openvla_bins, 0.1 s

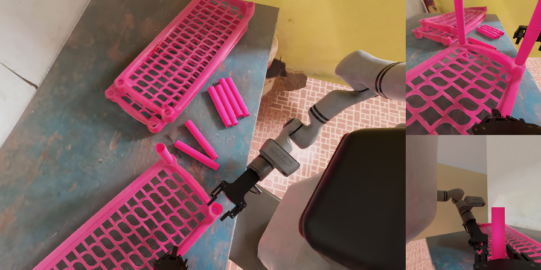R 41 193 576, -74 63 -22, -67 -70 25, 44. L -78 325 616, 14 -43 89, 98 19 -7, 0. Camera 743, 0 -33 -94

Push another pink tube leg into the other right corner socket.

129 128 129 128 129 127 198 128 128 128 128 128 128 0
